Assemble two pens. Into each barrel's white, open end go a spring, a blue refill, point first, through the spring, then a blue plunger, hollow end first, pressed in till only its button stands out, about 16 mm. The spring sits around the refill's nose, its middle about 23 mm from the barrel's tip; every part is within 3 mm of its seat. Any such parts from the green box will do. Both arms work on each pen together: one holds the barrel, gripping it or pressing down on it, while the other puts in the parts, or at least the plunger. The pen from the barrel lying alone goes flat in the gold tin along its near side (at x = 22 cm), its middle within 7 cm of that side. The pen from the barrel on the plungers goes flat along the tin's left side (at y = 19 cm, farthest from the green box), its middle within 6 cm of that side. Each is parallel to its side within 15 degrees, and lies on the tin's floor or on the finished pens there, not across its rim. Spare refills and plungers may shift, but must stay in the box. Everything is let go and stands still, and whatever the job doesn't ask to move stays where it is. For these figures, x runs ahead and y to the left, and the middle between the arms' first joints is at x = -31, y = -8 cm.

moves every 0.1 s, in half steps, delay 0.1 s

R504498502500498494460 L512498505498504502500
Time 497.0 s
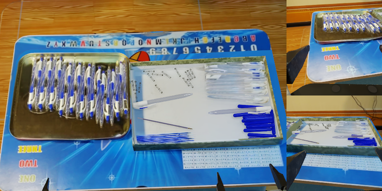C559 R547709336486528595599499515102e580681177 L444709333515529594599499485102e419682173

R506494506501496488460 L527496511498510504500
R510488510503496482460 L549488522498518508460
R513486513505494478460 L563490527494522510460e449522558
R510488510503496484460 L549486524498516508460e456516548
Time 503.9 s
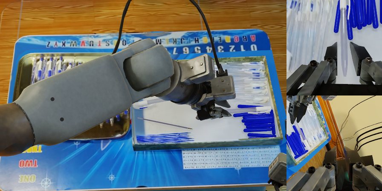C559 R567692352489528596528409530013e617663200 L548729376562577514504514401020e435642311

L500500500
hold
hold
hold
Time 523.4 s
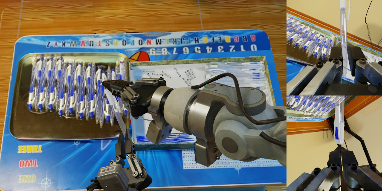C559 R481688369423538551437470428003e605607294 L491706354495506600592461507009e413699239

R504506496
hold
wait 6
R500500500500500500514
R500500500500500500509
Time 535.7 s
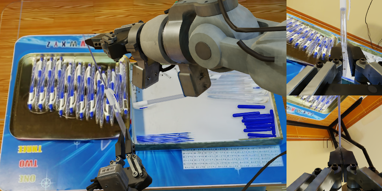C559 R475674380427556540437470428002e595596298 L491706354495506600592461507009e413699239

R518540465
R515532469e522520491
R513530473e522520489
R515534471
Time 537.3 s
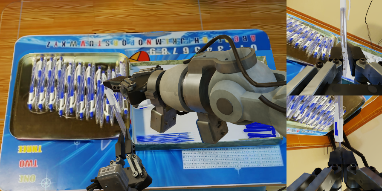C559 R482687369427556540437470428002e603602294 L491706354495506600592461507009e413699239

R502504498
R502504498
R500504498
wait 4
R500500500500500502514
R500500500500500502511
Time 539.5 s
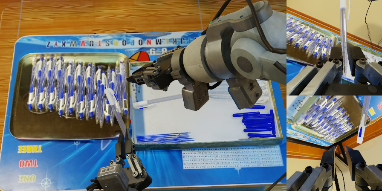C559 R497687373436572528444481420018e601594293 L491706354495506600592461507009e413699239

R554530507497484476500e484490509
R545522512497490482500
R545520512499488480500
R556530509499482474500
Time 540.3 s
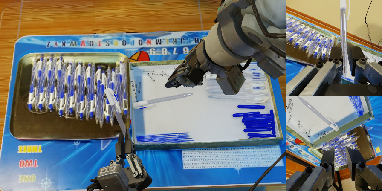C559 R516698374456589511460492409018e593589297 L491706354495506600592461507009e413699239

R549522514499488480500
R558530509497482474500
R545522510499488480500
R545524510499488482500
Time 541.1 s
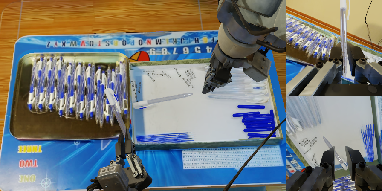C559 R535707377483598503478499402018e579586304 L491706354495506600592461507009e413699239

R544526506499488480500
R544524506499488480500
R552528508497484476500
R542526506497486480500
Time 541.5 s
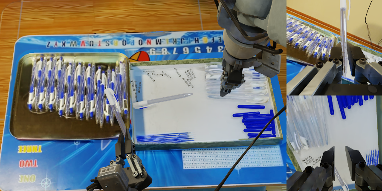C559 R545713378499600500489500401018e574587306 L491706354495506600592461507009e413699239

R534526504497492488500
R528526505500496494500
R526528503500496494500e510526506
R520522503e512524505
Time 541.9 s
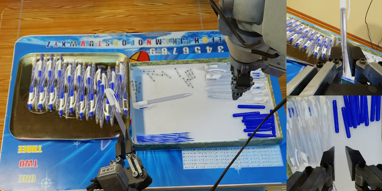C559 R551718379506600500494500400018e571591308 L491706354495506600592461507009e413699239

R512518501498500498500
R512514501
R510512502500498498500
R510512502500496496500
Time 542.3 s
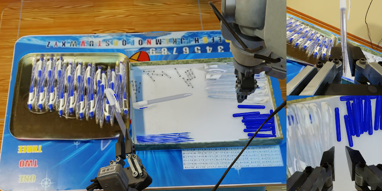C559 R553721379507600499494499400018e572594309 L491706354495506600592461507009e413699239

R512512503
R510512502e510516502
R506508502e512514499
hold
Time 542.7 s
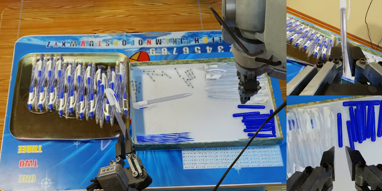C559 R555723380509600499496499400018e572595309 L491706354495506600592461507009e413699239

hold
hold
hold
R500512498500498498500
R500520496
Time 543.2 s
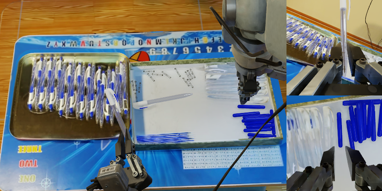C559 R555723380509600499496499400018e573596309 L491706354495506600592461507009e413699239

R498522496
R498518498
R498516500
R498516502
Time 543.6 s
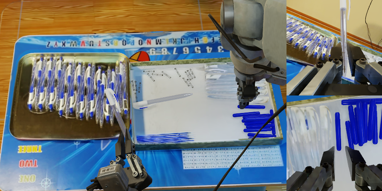C559 R555727379509600499496499400018e573598310 L491706354495506600592461507009e413699239

R498514502e508516502
R498510502e510516500
R496510498
R498506500500500500482
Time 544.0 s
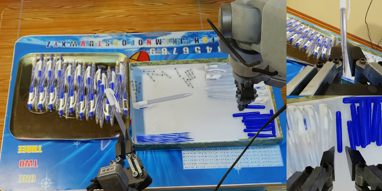C559 R555730379509600499497499400018e573601310 L491706354495506600592461507009e413699239

R500502500500498500482
R500502500500498500490
R498500500500500500495
R500500500500500500495
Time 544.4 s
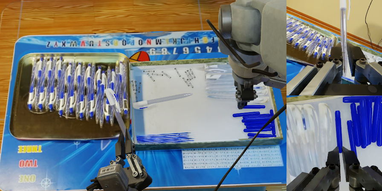C559 R555730379510600499497499400006e573600310 L491706354495506600592461507009e413699239

R500500500500500500495
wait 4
R498486502
R496472502
R480444503500504504495
R468428501500506508494
R450436502503512516495
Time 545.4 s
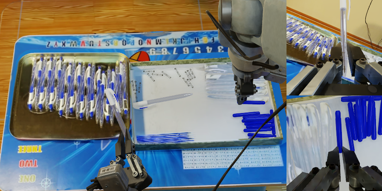C559 R552721379507600499495499400006e574597309 L491706354495506600592461507009e413699239

R440452501501518520495
R446470497501516518495
R444468501501514518495
R438464501501516520495
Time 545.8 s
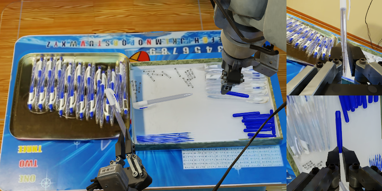C559 R541713379494600499483498401006e577593307 L491706354495506600592461507009e413699239

R444468501501516518495
R446468500501516518495
R440466499501518520495
R444466501501514518495
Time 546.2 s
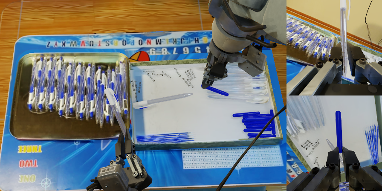C559 R530707379482598501473496404006e580592306 L491706354495506600592461507009e413699239

R444466501501514520495
R438464501501518522495e508484492
R446470499501516518495e500478492
R442464501501516518495
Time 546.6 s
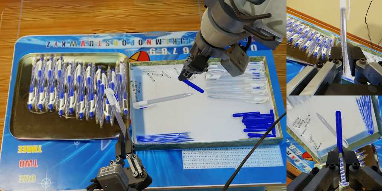C559 R517700380467594505461491408006e583591304 L491706354495506600592461507009e413699239

R426458501501522524495
R416450500501524528495
R416452496501522528495e510488492
R414452498501522528495e502484494
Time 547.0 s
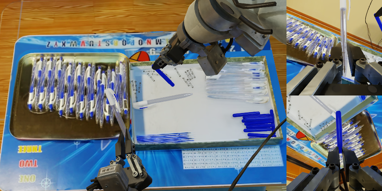C559 R501690381451586513448483416006e586590302 L491706354495506600592461507009e413699239

R420452500501522524495
R426458497501520524495
R442468497501514520495
R456478494499512514495e496490498
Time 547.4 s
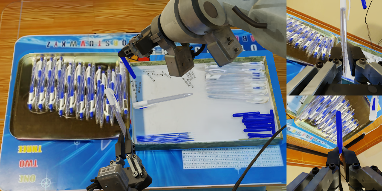C559 R487682382440577522440475424006e587589301 L491706354495506600592461507009e413699239

R464482496500510510495e490484498
R473490489502504506495
R479498481
R483500481498502504495
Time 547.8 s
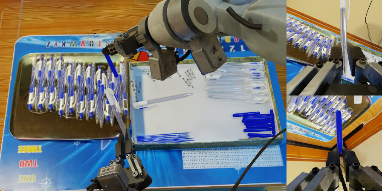C559 R482679381437574525438472427006e586588301 L491706354495506600592461507009e413699239

R485498487
R487500489e494488498
R487500489500502502495e492486498
R487500487
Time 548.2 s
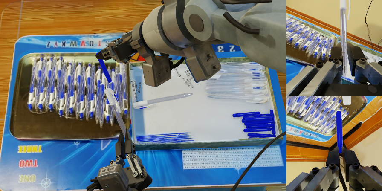C559 R479679378436572526437470428006e586587301 L491706354495506600592461507009e413699239

R489500486500502502495
R492500492
R496500496
hold
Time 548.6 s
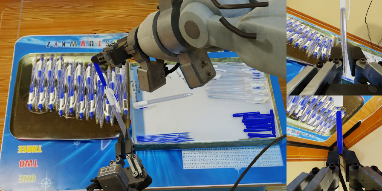C559 R477680376436572526437469429006e586586301 L491706354495506600592461507009e413699239

hold
R500502498500498498495
R502504496
R502504494
R502504494
R504506494
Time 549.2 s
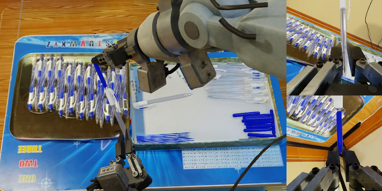C559 R477680376436572526437469428006e586586301 L491706354495506600592461507009e413699239

R504506496
R504506496
R504506496
R504506498
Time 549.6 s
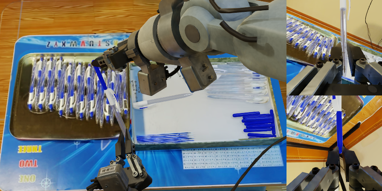C559 R477680375436572526437469428006e586587300 L491706354495506600592461507009e413699239

R504506498
R504504498
R504504498
hold
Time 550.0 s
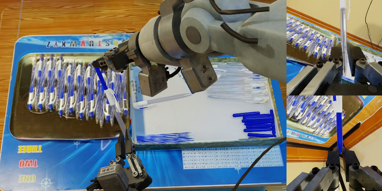C559 R478681375436572526437470428006e587587300 L491706354495506600592461507009e413699239

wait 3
R502504496
R506510492
R507514488
R507514488
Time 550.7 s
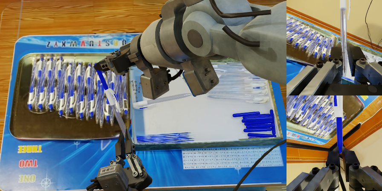C559 R479683373436572526437470428006e587587300 L491706354495506600592461507009e413699239

R505514488
R505514488
R507514486
R507514486
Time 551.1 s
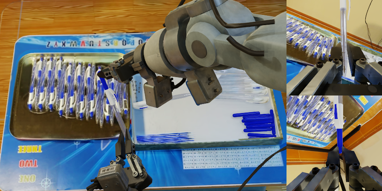C559 R480685371436572526437470428006e589588299 L491706354495506600592461507009e413699239

R504508492
R504508492
R504508492
R504510492
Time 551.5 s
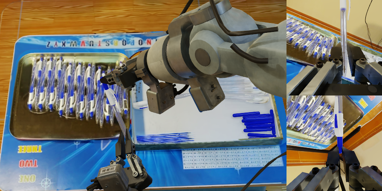C559 R481687370436572526437470428006e590588299 L491706354495506600592461507009e413699239

R504510492
R504508492
R504508490
R504508492
